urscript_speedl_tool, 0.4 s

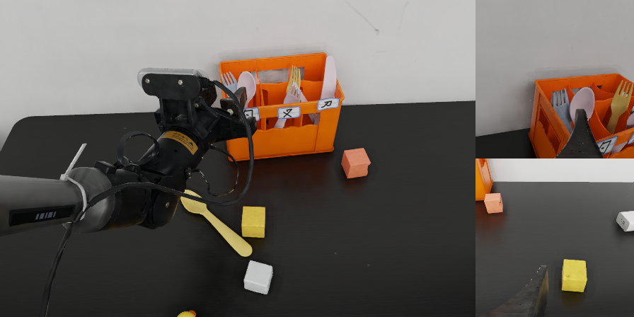R 353 432 157, 10 38 92, 100 -5 -9, 100. L -34 379 452, 39 15 91, 92 -16 -37, 43. Camera 558, -3 75 66, 100 4 0

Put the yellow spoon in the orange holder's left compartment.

speedl(in_tool([0.000, 0.000, 0.000, 0.00, 0.00, 0.00]), a=5) # right
rq_move(0) # right
speedl(in_tool([-0.043, -0.033, -0.032, 0.14, -0.58, -0.42]), a=5) # left
rq_move(126) # left
